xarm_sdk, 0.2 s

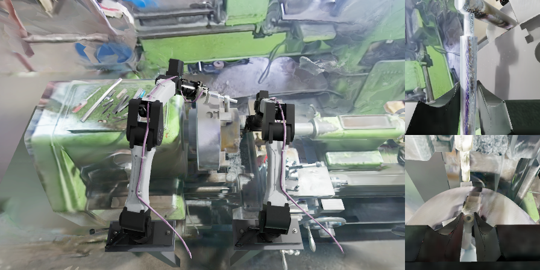R 516 -221 59, 14 4 -99, -99 0 -14, 14. L 566 -16 287, 18 -86 -48, -68 25 -69, 20. Camera -154 -3 1089, 53 1 -85, -1 -100 -2
right.set_servo_cartesian([516.3, -220.6, 58.8, -171.8, 2.3, -89.9])
right.set_gripper_position(139)
left.set_servo_cartesian([566.2, -15.8, 286.7, -125.0, -32.6, -147.5])
left.set_gripper_position(199)

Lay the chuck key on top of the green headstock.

right.set_servo_cartesian([516.2, -220.7, 58.8, -171.8, 2.3, -90.0])
right.set_gripper_position(0)
left.set_servo_cartesian([570.7, -24.5, 329.8, -119.3, -28.4, -152.7])
left.set_gripper_position(0)
